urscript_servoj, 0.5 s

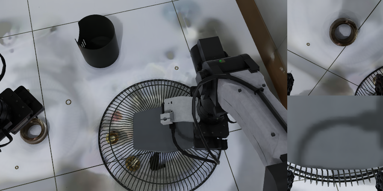R joints 2 94 61 -59 -1 -78, 268 -168 56, -4 1 -100, 98 -18 -4, 94. L joints 7 94 80 -72 0 -30, 305 219 138, 6 1 -100, 59 -81 3, 93. Camera 72 3 787, 37 -7 -93, -18 -98 0
servoj([0.0344, 1.6487, 1.0637, -1.0225, -0.0156, -1.3694]) # right
rq_move(0) # right
servoj([0.1239, 1.6451, 1.3968, -1.2533, -0.0029, -0.5170]) # left
rq_move(2) # left

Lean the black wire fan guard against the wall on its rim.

servoj([0.0359, 1.6319, 1.0779, -1.0187, -0.0069, -1.3764]) # right
servoj([0.1247, 1.6100, 1.4059, -1.2844, 0.0002, -0.5087]) # left
rq_move(0) # left
